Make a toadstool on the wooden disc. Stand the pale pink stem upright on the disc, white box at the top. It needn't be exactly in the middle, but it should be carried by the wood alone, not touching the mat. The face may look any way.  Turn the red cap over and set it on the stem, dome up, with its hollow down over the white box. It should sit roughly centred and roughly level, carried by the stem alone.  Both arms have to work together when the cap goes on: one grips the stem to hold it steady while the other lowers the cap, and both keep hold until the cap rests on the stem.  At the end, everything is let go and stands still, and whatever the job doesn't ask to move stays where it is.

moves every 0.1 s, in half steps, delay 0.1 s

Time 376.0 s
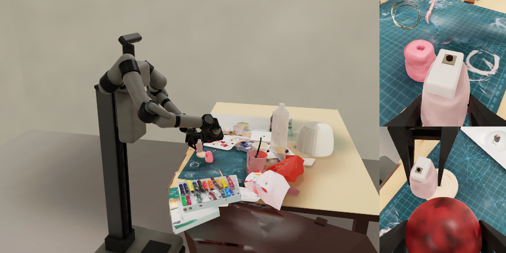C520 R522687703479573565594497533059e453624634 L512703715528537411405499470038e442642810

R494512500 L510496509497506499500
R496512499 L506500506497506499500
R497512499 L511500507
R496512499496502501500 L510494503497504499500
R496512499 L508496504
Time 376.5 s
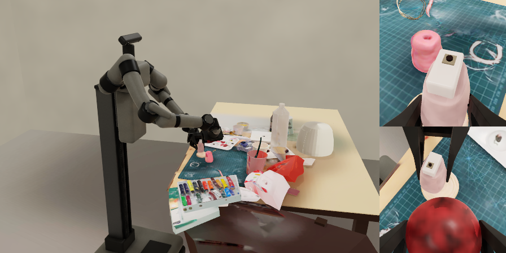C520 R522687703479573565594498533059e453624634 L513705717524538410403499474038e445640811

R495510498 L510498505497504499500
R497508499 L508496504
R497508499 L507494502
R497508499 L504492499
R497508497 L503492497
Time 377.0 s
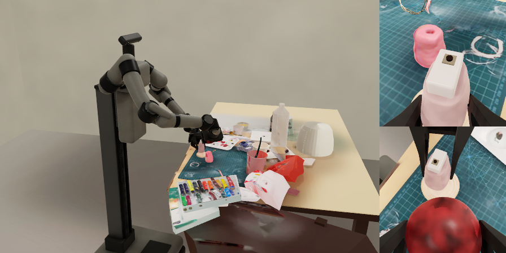C520 R522688703479573565595498533059e453624634 L514706719522538410403499476038e446640811

R497508497 L503492497
R497506499 L505492496
R497506499 L503492497
R497506499 L503492497
R498504501 L503492497
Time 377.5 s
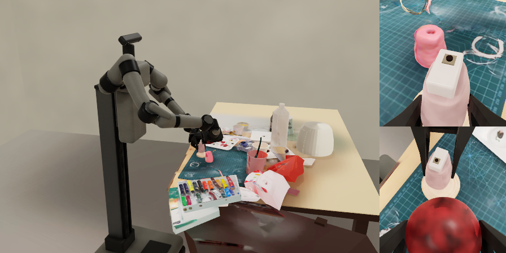C520 R522688703479574564595498533059e453624634 L514706719522538410403499476038e446640811

L503492497
L503492497
L503492497
L503494497
L501496497
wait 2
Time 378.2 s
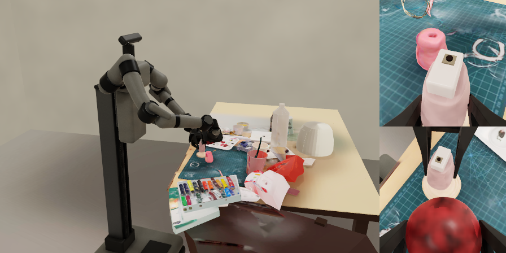C520 R521689703479574564594499533059e453624635 L515705719522537410403499476038e446641810

hold
R489504528 L501506496
R479510554 L501512496
R479506559 L503512497
R486502550 L504508499
R489504540 L503504497
R485506542 L501506497
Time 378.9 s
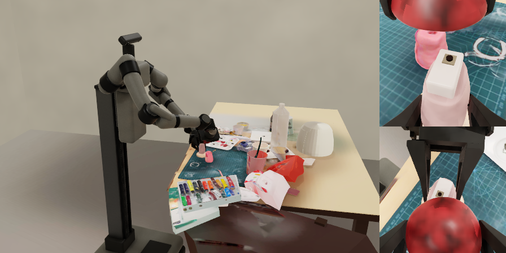C520 R517692713479574564595499532059e453626636 L515707718522536409403499475038e446643809

R488504538 L500504500
R494502530 L501504502
R495498521
R497502514 L500504500
R499506509 L500504500
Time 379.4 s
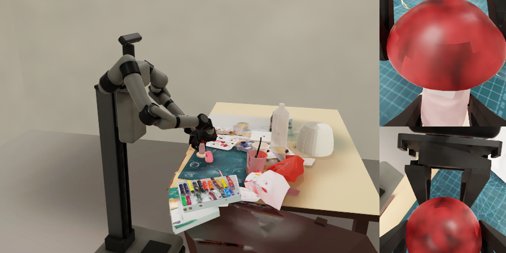C520 R515694719479574564595499532059e453628638 L515708717522536409403499475038e446643808

R499508509
R498510505
R499510504e498514507 L500502500
R500510506e498516507
R498508507 L500504500
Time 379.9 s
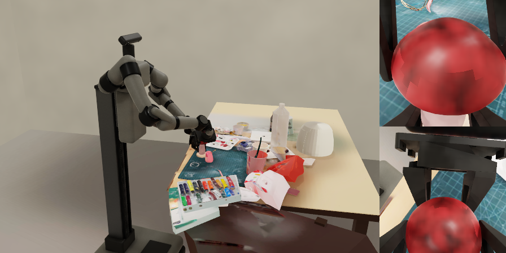C520 R514697720479574564595499532059e453630639 L515708718522536410403499476038e445643808

hold
R504496499
R504496499
R504496499
R504496499
R504496499
R504496499
R502496499
hold
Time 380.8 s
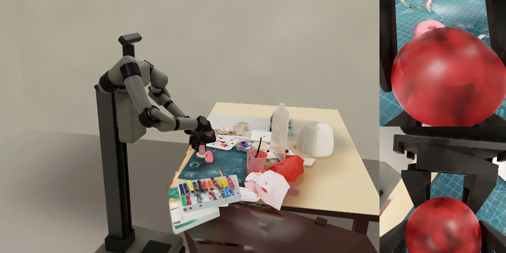C520 R514697721479574564595499532059e453631640 L515708717522536410403499476038e445644808

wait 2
R502504499
R503508497
R503510497 L500500500
R499510498
R500510500
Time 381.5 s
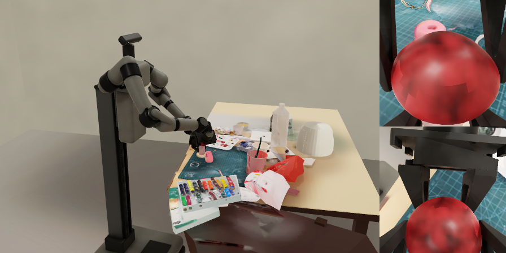C520 R515699720479574564595499532059e453632641 L515708717522536410403499476038e445644808

R500508500
R498508501
R499508498
R499508498
R499508498
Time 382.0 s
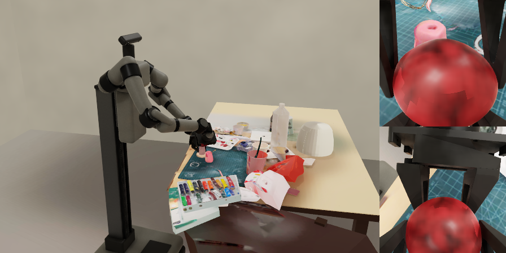C520 R515700721479574564594499533059e453632641 L515708718522536410403499476038e445644808

R499508498
R499508498
R499508498
R499506498
R499506498
R499506498
R499506498
R499506498
R499506498
R499506498
R499506498
R499504498499500503531 L500500500500500500537
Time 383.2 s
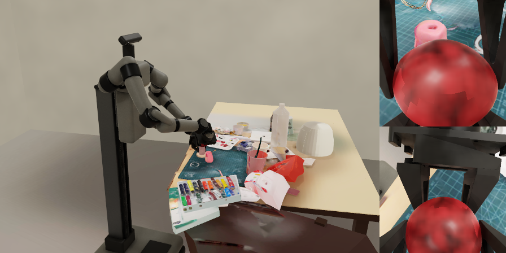C520 R515700721478574564594499533059e453632641 L515709718522536410403499476038e445644808

R499504498499500503531 L501500502500500500537
R498496501498500501520 L500496500500500500526
R500490500 L500492500500500500507
R500482500 L498488507
R498478501 L499492520
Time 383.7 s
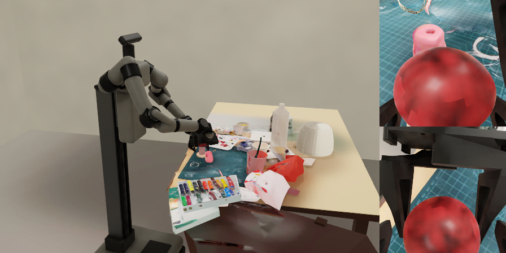C520 R515699721478574564594499533089e453632641 L515707717522536409403499477074e446642809

R497470499 L494492530
R497464497 L491488533
R495462493 L490488536
R493466492 L489492534
R492472490 L489494529e528456518
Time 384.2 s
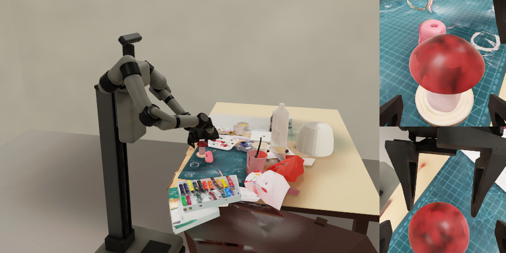C520 R515692721479574564594498533089e453629639 L514705725522536409403499476074e447636813

R493476492 L492496524e535454515
R494480494 L495496521
R494488496 L499500515
R494488496 L498502511
R492488496 L502496512e528476500
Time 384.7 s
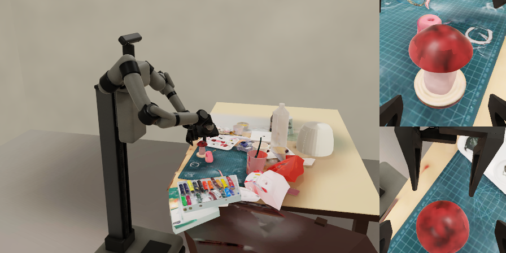C520 R515688719479574564595499533089e453627637 L511703729521536409403498477074e453627816

R492486496e493500492 L503496514e534470500
R492488495e491502493 L505496513
R494488494 L510492511
R495492493 L507494512
R496494495 L506496511
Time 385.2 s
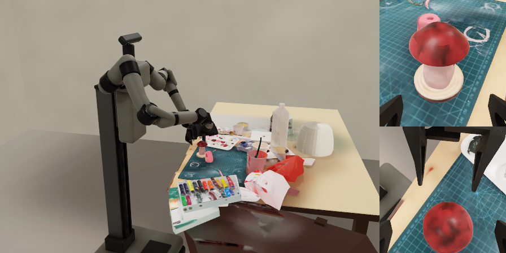C520 R513686718478574564594499533089e452627635 L511702732521536409403499477074e457623816

R497494497 L505500507
R499496498 L503502503
R499496498 L503502503
R499494498 L501502504
R497494499 L501502504
R497496499 L503502503
R497496499 L503502503
R499496498 L503502503
R499496498 L503502503
R497496499 L503502503
R497496499
R497496499
R497496499
R497496499
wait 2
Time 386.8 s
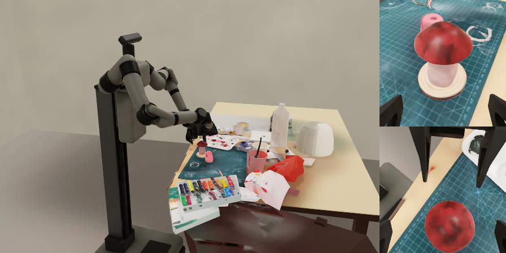C520 R513686718478574563594499533089e451627635 L511702732521536409403499477074e458622816

hold
hold
hold
hold
hold
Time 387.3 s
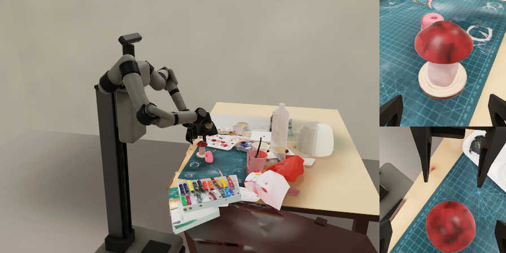C520 R513686718478574563594499533089e451626635 L511702733522536409403499477074e458622816

hold
hold
hold
hold
hold
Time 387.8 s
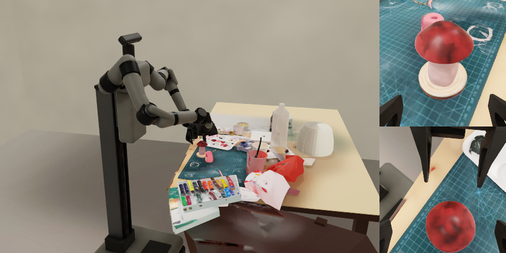C520 R513686718478574563594499533089e451626635 L511702733522536409403499476074e458622816

done
